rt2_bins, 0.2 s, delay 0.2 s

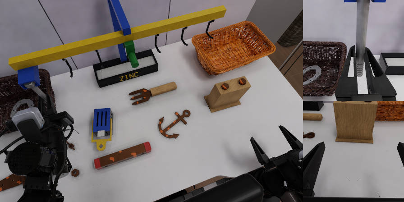R 127 -330 110, 100 0 -7, 0 -100 1, 97. L 397 227 226, 100 -2 1, -2 -100 1, 11. Camera 89 50 655, 43 -16 -89, -34 -94 0

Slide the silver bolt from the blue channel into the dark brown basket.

0 128 128 128 128 128 128 0 124 128 128 128 128 128 255
